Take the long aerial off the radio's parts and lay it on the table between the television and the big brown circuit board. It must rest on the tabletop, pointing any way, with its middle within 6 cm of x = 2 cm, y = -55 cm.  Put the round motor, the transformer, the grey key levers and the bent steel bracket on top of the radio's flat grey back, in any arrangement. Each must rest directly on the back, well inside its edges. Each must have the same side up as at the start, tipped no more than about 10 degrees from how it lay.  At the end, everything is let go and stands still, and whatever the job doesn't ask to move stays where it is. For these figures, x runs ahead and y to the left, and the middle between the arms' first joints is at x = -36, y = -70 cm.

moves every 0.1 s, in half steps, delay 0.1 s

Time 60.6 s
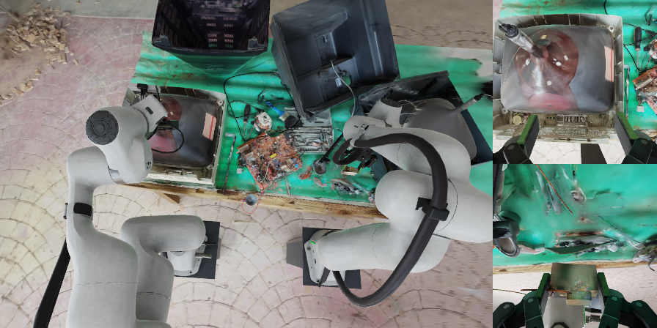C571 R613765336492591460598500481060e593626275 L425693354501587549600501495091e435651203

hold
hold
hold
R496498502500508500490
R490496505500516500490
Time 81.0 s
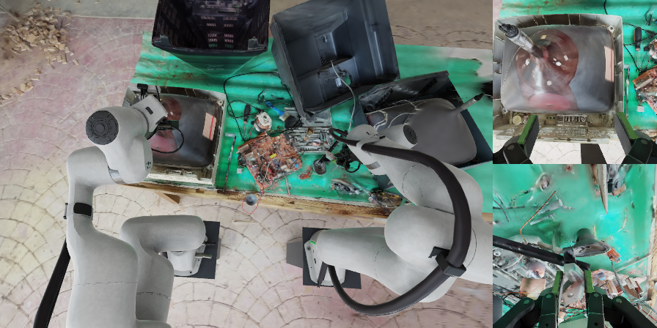C571 R597761351465593511456494410030e593624259 L425693354501587549600501495091e435651203

R507518606500520498490
R505522606500522496490
R505526606500522496490
R503528606502522496490
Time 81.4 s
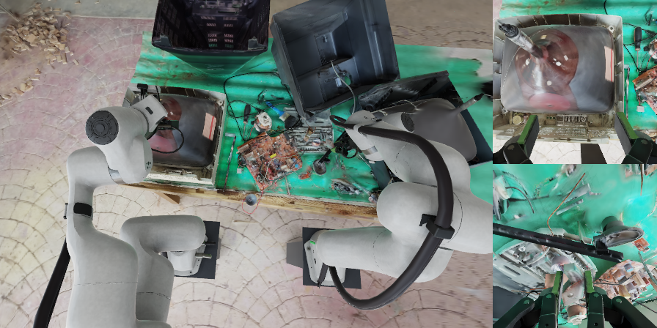C571 R597763365466593513449494414030e591625272 L425693354501587549600501495091e435651203

R501530606502522498490
R499534605502522498490
R499536605502522496490
R497538603502522496490
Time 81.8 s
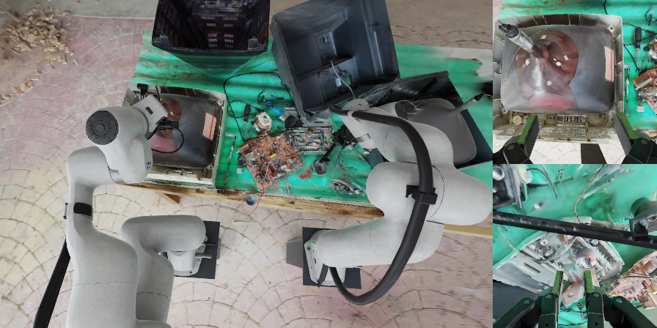C571 R597766378468593516442494419030e589629284 L425693354501587549600501495091e435651203

R495540603502522496490
R493546601502522496490
R490548600504522496490
R490554592504520496490
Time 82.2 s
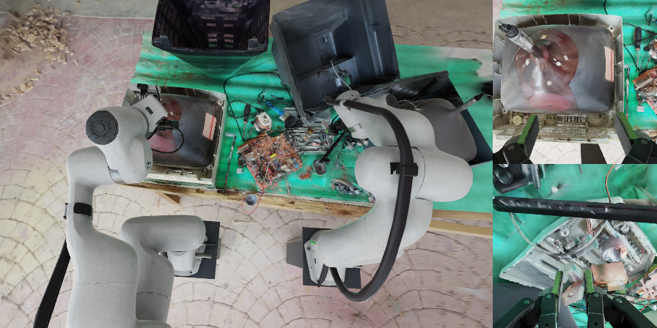C571 R596771391470594519435494424030e587634296 L425693354501587549600501495091e435651203

R491554581504520498490
R493548567502516498490
R498544553502516498490
R500538542504514496490
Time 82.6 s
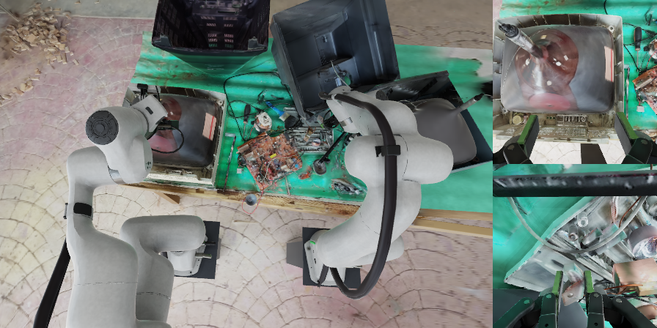C571 R594778400471594520431494428030e585639305 L425693354501587549600501495091e435651203

R500532534504514496490
R499524526504512498490
R500520520504510498490e504514518
R502516518504508498490
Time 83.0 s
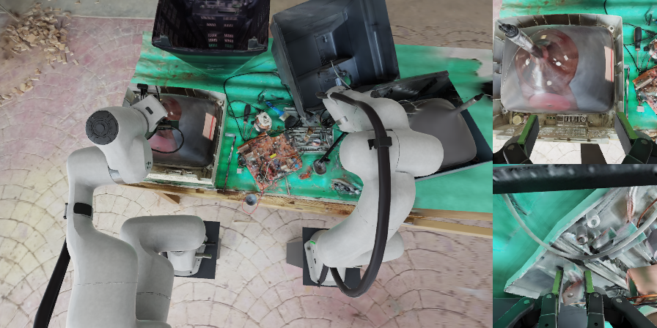C571 R593783403472594521428494431030e584643309 L425693354501587549600501495091e435651203

R506514515504506498490
R507512513504506498490
R509510511504506498490
R507506511504506498490
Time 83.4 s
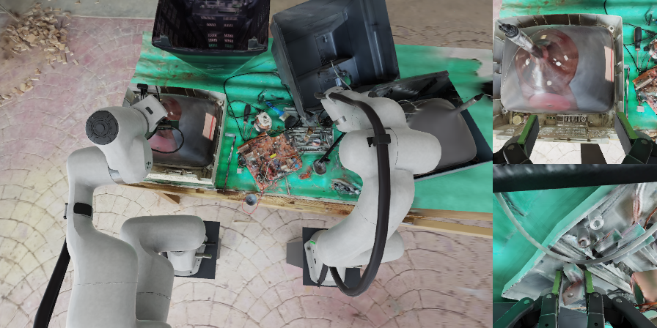C571 R593785403473594521428494431030e584644311 L425693354501587549600501495091e435651203

R507502509504506498490
R507500509506506497490
R507500509504506498490
R506502503504506500514
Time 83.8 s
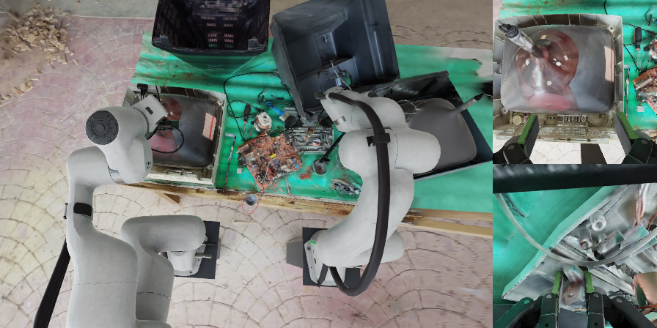C571 R593785404473594521428495431030e585645311 L425693354501587549600501495091e435651203

R504502498504504500514
R504502496502502500514
R503502494502500498508
R503500494
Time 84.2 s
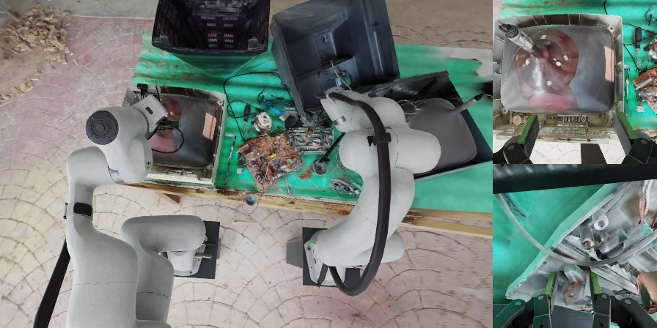C571 R593786405473594523426495433044e585645311 L425693354501587549600501495091e435651203

R501500494
R501500494
R501500494
R501500492
R501500492
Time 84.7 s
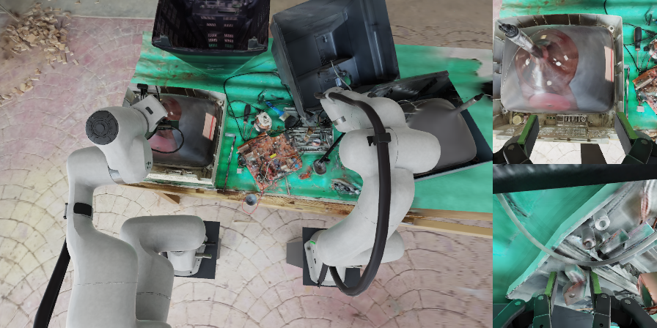C571 R593786405474594523426496433044e585645311 L425693354501587549600501495091e435651203

R501498494
R500496496
R500496498
R500494498
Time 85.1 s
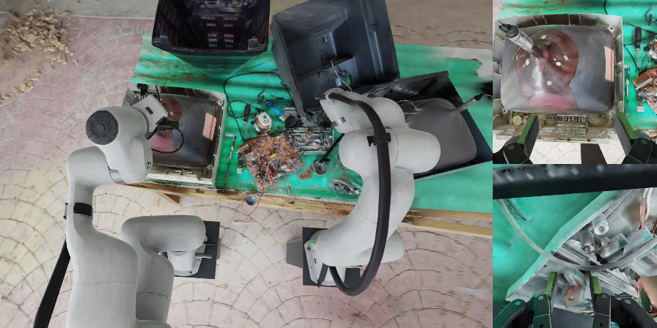C571 R594786404474594523426496432044e585645311 L425693354501587549600501495091e435651203

R500494498
R505476489
R512460483
R517428466
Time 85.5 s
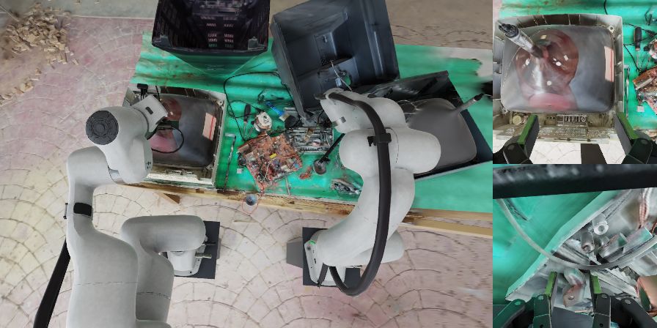C571 R594785404474594524426497433044e585643309 L425693354501587549600501495091e435651203

R519402452
R514382424498500502520
R508372403496500504520
R498374390494500505534
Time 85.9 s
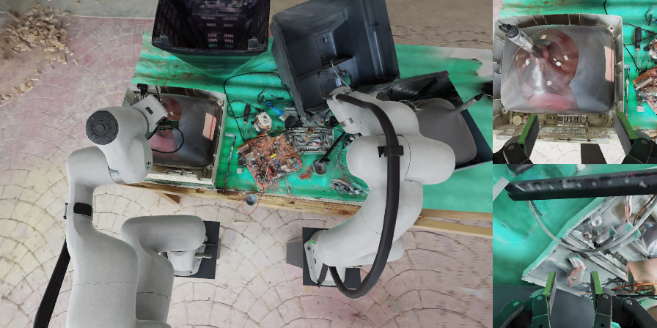C571 R598771398475593526427499432056e587636298 L425693354501587549600501495091e435651203

R492378384494502505524
R485402399492502505516
R481422414494502505506
R484452439494502503500
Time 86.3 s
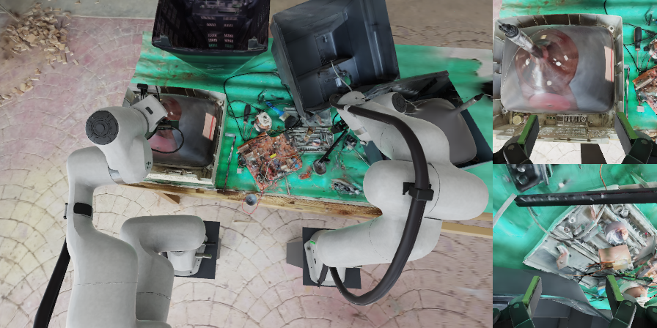C571 R599756386474593526427499432080e589627281 L425693354501587549600501495091e435651203

R488476461494502503500
R491492477492502503500
R495500487492502501500
R497502492492502501500
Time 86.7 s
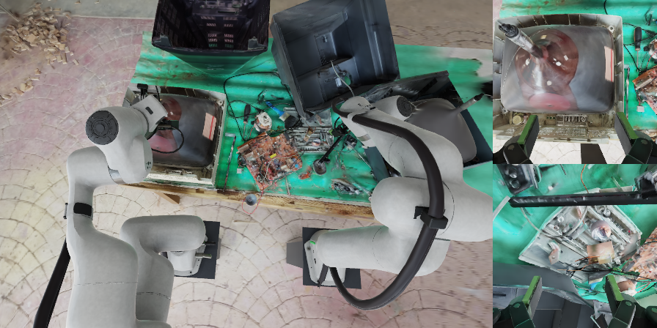C571 R597753382474593526427499432080e590625273 L425693354501587549600501495091e435651203

R497500494492502501500
R498498496494502501500
hold
R498496504
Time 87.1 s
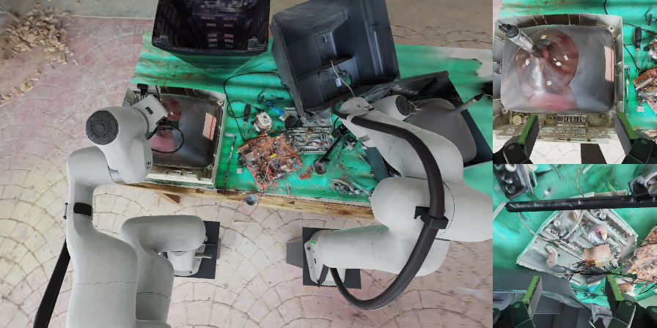C571 R597753380474594523426496432080e590625273 L425693354501587549600501495091e435651203

R501496506
R501496506
R501498506
hold
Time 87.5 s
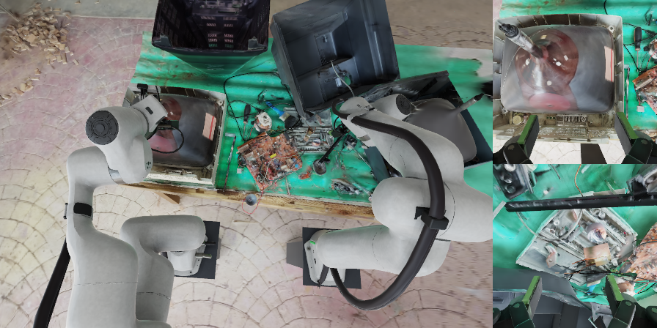C571 R597753381474594523426496433080e590625273 L425693354501587549600501495091e435651203

hold
hold
hold
hold
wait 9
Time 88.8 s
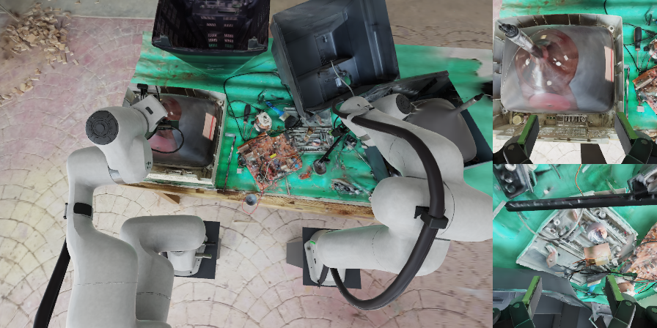C571 R597753381474594523426496433080e590625273 L425693354501587549600501495091e435651203

done
